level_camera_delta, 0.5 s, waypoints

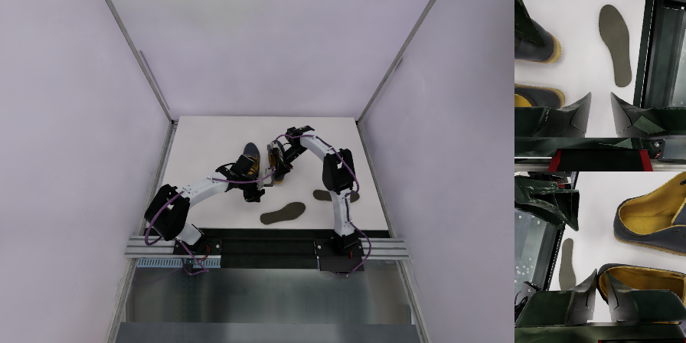R 90 852 476, -74 53 -41, -25 36 90, 15. L 7 855 362, 70 72 -4, 6 -11 -99, 38. Camera 946, 0 87 50, 100 0 0

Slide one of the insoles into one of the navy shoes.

R496524500500499499485 L522508458510482494501
